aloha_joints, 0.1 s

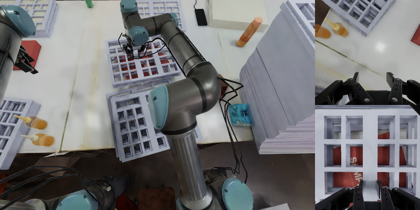R joints 106 -35 45 -100 -90 6, 766 83 89, 2 1 -100, -18 98 0, 32. L joints 101 -72 81 -99 -90 75, 578 533 250, 0 0 -100, 89 45 0, 68. Camera 133 19 804, 37 -6 -93, -7 -100 4
[1.765, -1.261, 1.410, -1.719, -1.571, 1.305, 0.78, 1.856, -0.615, 0.779, -1.751, -1.574, 0.105, 0.37]

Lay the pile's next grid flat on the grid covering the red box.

[1.765, -1.261, 1.410, -1.719, -1.571, 1.305, 0.78, 1.857, -0.609, 0.804, -1.782, -1.574, 0.107, 0.00]
